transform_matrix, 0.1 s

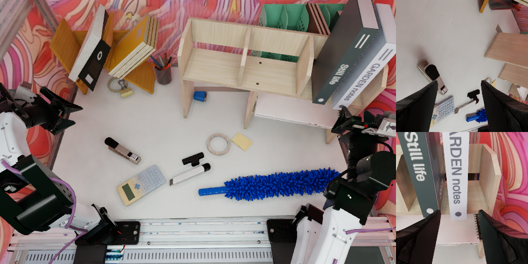R 247 -403 327, 94 -25 22, -25 -97 -1, 53. L 333 416 211, 72 -26 -64, 40 -61 69, 61. Camera -112 14 849, 50 0 -86, -1 -100 -1
right matrix: -0.214 -0.252 0.944 0.247 0.048 -0.968 -0.247 -0.403 0.976 -0.007 0.219 0.327; gripper: 0.053
left matrix: 0.569 0.396 0.721 0.333 0.751 -0.607 -0.260 0.416 0.334 0.689 -0.643 0.211; gripper: 0.061

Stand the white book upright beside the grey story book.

done
